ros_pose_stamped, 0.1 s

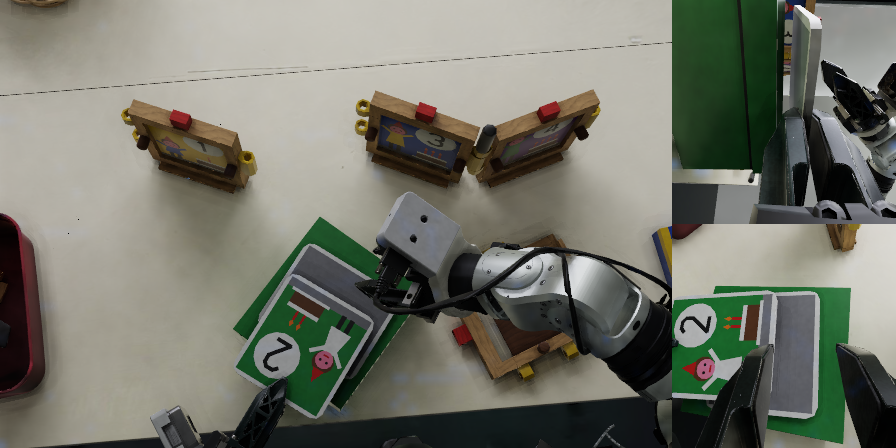R 273 -32 138, 30 70 -65, 85 -51 -16, 35. L 174 63 87, 83 -55 0, 0 -1 100, 4. Camera 85 14 946, 28 -2 -96, -6 -100 0
right_pose: {position: {x: 0.2733, y: -0.0321, z: 0.1385}, orientation: {x: -0.807, y: -0.418, z: -0.322, w: 0.265}}
right_gripper: {position: 0.0351}
left_pose: {position: {x: 0.1739, y: 0.0632, z: 0.0872}, orientation: {x: 0.625, y: 0.333, z: 0.335, w: 0.622}}
left_gripper: {position: 0.0043}

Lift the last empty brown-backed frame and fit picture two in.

right_pose: {position: {x: 0.2808, y: -0.0947, z: 0.1147}, orientation: {x: -0.797, y: -0.522, z: -0.237, w: 0.192}}
right_gripper: {position: 0.0286}
left_pose: {position: {x: 0.1721, y: 0.0652, z: 0.0995}, orientation: {x: 0.622, y: 0.331, z: 0.334, w: 0.626}}
left_gripper: {position: 0.0000}
